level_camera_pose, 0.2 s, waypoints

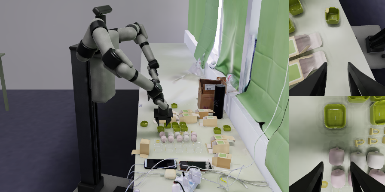R 102 763 1626, 0 95 30, 100 0 2, 40. L 44 727 1925, -24 77 -60, -93 0 37, 30. Base. Camera 844, 0 34 94, 100 0 0
R526691657500595530600500502040 L511682731476577440407500537030 B500500500

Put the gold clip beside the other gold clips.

R523682653499596528600501501039 L509683727478581446407499537031 B500500501
